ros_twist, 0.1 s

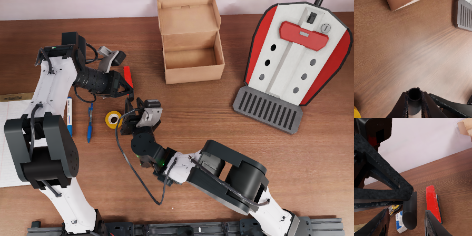R 361 144 132, 96 29 -6, 22 -85 -48, 33. L 395 157 139, 5 -69 -72, -33 -70 64, 12. Camera 18 25 913, 35 -1 -94, -3 -100 0

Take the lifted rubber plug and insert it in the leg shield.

right_twist: {linear: {x: 0.001, y: -0.002, z: -0.003}, angular: {x: 0.00, y: 0.00, z: 0.00}}
right_gripper: {position: 0.034}
left_twist: {linear: {x: 0.000, y: 0.000, z: 0.000}, angular: {x: 0.00, y: 0.00, z: 0.00}}
left_gripper: {position: 0.005}
